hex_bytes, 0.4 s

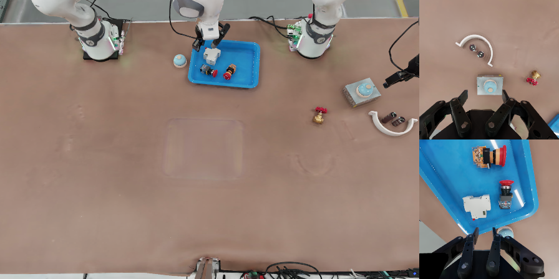R -65 951 812, -21 97 14, -49 1 -87, 35. L 712 859 544, -3 100 8, -94 0 -35, 83. Camera 1039, -2 94 34, 100 2 0

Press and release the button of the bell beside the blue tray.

6249CB89E810A23808FF2800800800800800800000
